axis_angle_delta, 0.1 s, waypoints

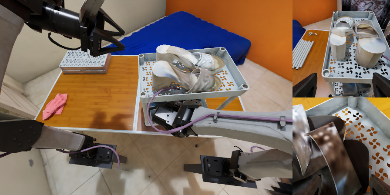R 213 -122 97, 67 -29 -68, -40 -92 -1, 57. L 267 129 427, 18 -89 -42, -98 -20 1, 64. Camera -28 11 620, 50 10 -86, 11 -99 -5

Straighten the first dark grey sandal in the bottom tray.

right position: 0.1 -0.3 -0.2; rotation: -0.91 -0.32 -0.27 1.4; gripper: 5.8
left position: -0.1 0.0 0.0; rotation: 0.80 -0.32 -0.50 0.1; gripper: 6.5
